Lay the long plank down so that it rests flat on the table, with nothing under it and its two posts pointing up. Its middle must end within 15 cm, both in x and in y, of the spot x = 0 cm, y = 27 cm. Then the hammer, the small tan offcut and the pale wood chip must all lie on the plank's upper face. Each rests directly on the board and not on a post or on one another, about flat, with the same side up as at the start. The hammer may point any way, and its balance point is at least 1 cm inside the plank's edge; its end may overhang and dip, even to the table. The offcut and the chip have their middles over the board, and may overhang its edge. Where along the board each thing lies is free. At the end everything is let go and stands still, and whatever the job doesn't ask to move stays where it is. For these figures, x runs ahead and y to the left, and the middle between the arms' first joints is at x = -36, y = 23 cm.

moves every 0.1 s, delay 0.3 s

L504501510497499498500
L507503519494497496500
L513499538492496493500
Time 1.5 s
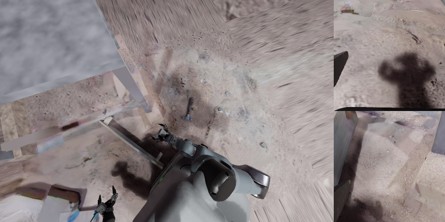C577 R477727268428556541551502586102e607654198 L397732165455560566581497558102e496647067

L517500547490495491500
L515495549493497494500
L512496542496498496500e486531522
L511499536496497496492e447513500
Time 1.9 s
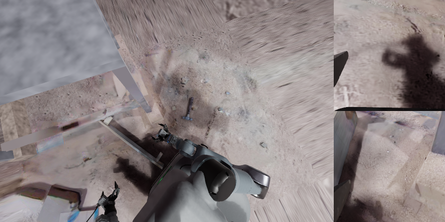C577 R477727268428556541551502586102e607654198 L401736172457572555577498563102e494652070

L513500535495497495492
L518503545492498495480
L523504559492496494485e412530545
L524504566493495495477e439541565
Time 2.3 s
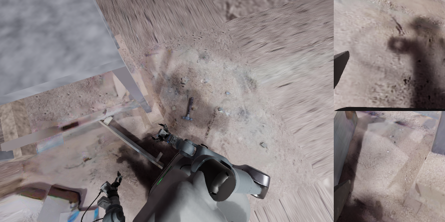C577 R477727268428556541551502586102e607654198 L405736187460580546572497569098e481663077

L523504567495495496484e471545577
L525505568498495498483
L521506562499494500491
L521507554500494500495e502520561
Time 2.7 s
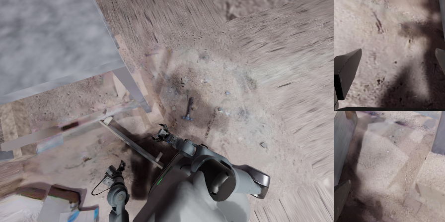C577 R477727268428556541551502586102e607654198 L413738208464587533566499575073e455674093

L517506545500495501500e493511550
L511505533500497502500
L510504525500498502500
L504503511e491500513
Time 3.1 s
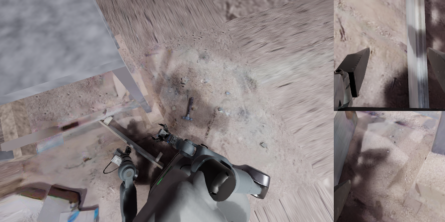C577 R477727268428556541551502586102e607654198 L422740232461588529558499581061e456686120

L502501505e488498505
L497500500
hold
hold
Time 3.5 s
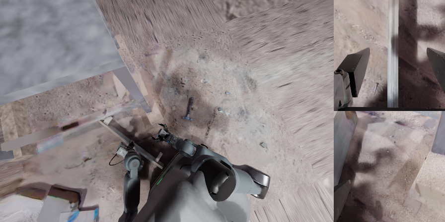C577 R477727268428556541551502586102e607654198 L425741240459587528556500583061e455688130

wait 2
L496512500500500500494
L493523502500500500494
L492536500499500500491e482495499
L493543502499501500494e481495501
L494538499
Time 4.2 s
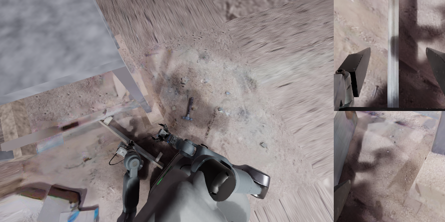C577 R477727268428556541551502586102e607654198 L423745241459587528556500583056e451687130

L498530498
L500515499500500500460
L500505500500500500460
L501500501500500500461e493498501
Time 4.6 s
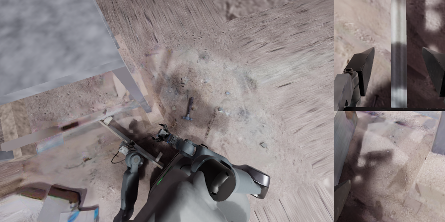C577 R477727268428556541551502586102e607654198 L422758241459587528557500582051e447686130

L501500501500500500480e493498501
L498500498500500501485
L498501498500500501485
L498501498499500500485
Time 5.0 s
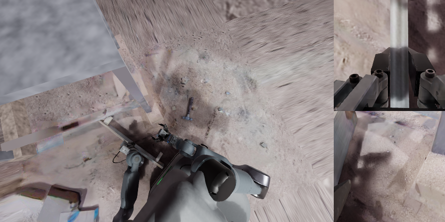C577 R477727268428556541551502586102e607654198 L422760242460587529557499582016e446686130

L498501498
L498501498
L499501498
L499500498
